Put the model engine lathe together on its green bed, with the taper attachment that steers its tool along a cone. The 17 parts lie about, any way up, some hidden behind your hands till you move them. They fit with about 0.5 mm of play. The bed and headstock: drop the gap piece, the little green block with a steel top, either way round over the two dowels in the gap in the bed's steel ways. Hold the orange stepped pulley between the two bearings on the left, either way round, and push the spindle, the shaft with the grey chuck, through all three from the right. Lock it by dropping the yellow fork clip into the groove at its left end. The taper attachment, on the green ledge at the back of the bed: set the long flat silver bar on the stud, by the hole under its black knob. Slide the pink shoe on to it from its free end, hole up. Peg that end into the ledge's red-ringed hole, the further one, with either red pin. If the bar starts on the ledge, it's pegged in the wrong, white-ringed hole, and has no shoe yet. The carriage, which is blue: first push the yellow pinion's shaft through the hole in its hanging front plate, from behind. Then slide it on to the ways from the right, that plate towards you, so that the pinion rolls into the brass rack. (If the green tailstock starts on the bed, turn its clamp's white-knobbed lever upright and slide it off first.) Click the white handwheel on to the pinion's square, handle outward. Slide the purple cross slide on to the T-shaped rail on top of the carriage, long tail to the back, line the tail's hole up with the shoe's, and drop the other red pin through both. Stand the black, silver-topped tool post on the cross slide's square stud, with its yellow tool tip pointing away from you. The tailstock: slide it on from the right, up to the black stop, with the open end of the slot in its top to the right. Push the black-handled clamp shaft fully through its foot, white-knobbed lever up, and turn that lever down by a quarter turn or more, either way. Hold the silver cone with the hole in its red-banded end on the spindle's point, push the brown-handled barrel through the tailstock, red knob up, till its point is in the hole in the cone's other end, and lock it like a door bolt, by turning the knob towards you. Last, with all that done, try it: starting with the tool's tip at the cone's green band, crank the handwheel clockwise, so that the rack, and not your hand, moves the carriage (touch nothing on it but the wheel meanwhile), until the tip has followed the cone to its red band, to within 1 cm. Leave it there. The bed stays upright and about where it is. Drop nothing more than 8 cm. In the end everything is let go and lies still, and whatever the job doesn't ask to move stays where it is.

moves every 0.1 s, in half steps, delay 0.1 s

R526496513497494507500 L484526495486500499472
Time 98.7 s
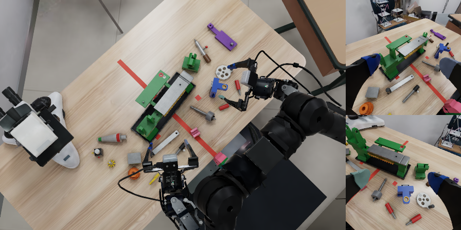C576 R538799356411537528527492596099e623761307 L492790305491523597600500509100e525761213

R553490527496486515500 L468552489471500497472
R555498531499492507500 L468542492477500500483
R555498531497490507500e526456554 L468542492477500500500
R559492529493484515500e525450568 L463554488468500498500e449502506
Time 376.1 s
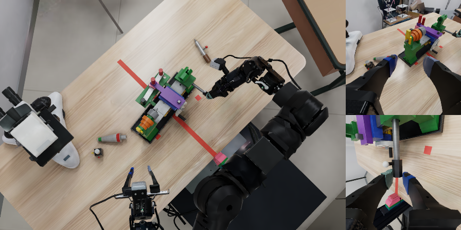C576 R528825351432568471547570554016e597779325 L470796286492525597600500508044e505748209

R482500513
R483500515
R483500512
R483502512
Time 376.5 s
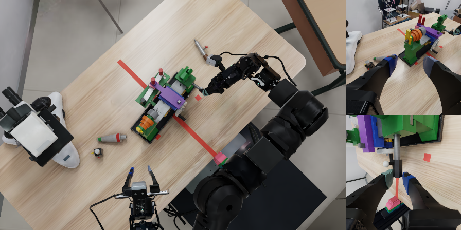C576 R524825354432567471546570554016e593779328 L470796286492525597600500508044e505748209

R482502513
R482502513
R484502513
R487502510
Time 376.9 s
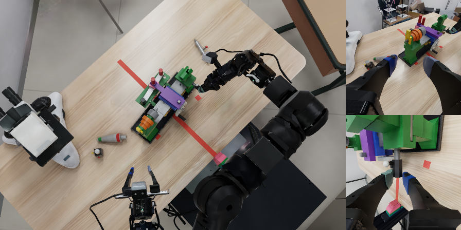C576 R521825357432567471547570554016e590779330 L470796286492525597600500508044e505748209

R489502507
R489502507
R489502507
R489502507
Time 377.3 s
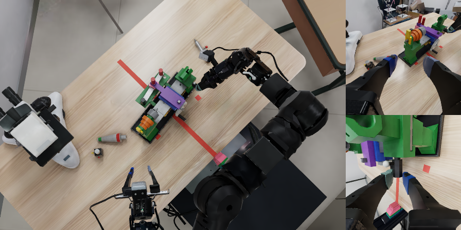C576 R519825358432568471547570554016e587779332 L470796286492525597600500508044e505748209

R493502505
R496500502
R496500502
R496500502
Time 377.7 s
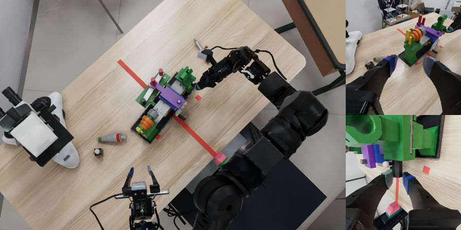C576 R518825359433568469546570554016e586779333 L470796286492525597600500508044e505748209

R496500502
R496500502
R496500502
R496500502
R497500503
R496500502
R496500502
R497500503
R496500502
R496500502
R499500502500500500518
R500500500500500500518
R505502497498498499511
R507504495
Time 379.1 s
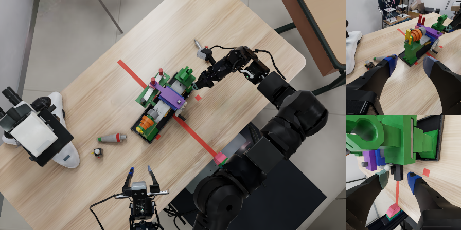C576 R517825359432568471546570554032e586779333 L470796286492525597600500508044e505748209

R520492501
R532478505
R538470513
R540470514
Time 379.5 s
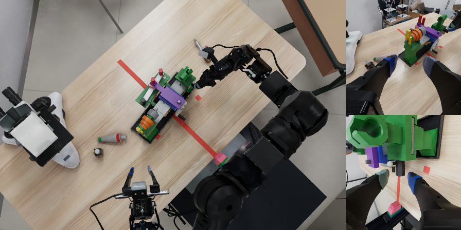C576 R520821361432567470546571554033e588778333 L470796286492525597600500508044e505748209

R526486506506506505507
R511502499513514513507
R506514487512518517500
R504518483510518516500
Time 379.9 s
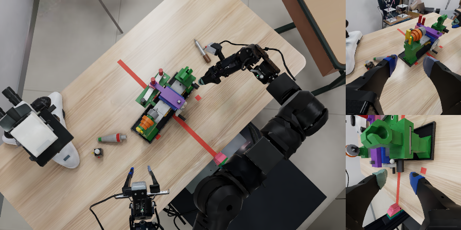C576 R522819363424562482545571555039e593779329 L470796286492525597600500508044e505748209

R505514484507510511500
R503512484507510511500
R500512490512514514500
R503512484507510511500
